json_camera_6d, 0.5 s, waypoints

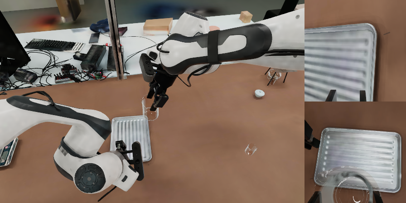R -4 5 764, -36 69 62, -21 -71 67, 64. L -106 223 796, 10 13 99, 14 98 -15, 30. Camera 810, 0 -68 -73
{"right": {"position": [-0.004, 0.005, 0.764], "rotation": [-0.908, -0.114, -0.403, -0.209, -0.712, 0.671], "gripper": 0.064}, "left": {"position": [-0.106, 0.223, 0.796], "rotation": [0.986, -0.152, -0.074, 0.140, 0.979, -0.146], "gripper": 0.030}}

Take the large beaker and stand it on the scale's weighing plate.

{"right": {"position": [-0.048, 0.012, 0.758], "rotation": [-0.903, -0.110, -0.416, -0.219, -0.714, 0.665], "gripper": 0.024}, "left": {"position": [-0.129, 0.154, 0.774], "rotation": [0.890, -0.341, -0.303, 0.223, 0.905, -0.362], "gripper": 0.070}}
